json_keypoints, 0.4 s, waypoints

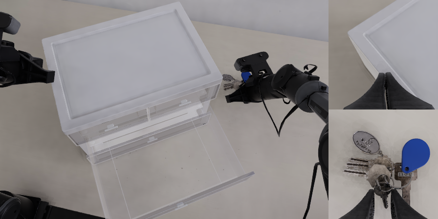R 434 -192 50, 37 24 -89, 52 -85 -1, 17. L 266 263 282, 64 -7 -77, -10 -99 1, 0. Camera 12 -49 708, 44 9 -89, 21 -98 0
{"right": {"points": [389.0, -221.7, 157.3, 424.5, -176.8, 50.3, 443.5, -208.1, 49.7]}, "left": {"points": [189.7, 272.3, 374.5, 265.1, 253.5, 282.5, 267.2, 273.4, 282.3]}}

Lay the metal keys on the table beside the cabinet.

{"right": {"points": [398.1, -216.8, 133.8, 439.4, -180.1, 26.8, 449.4, -197.4, 26.6]}, "left": {"points": [189.8, 272.4, 374.4, 265.2, 253.6, 282.4, 267.2, 273.4, 282.2]}}
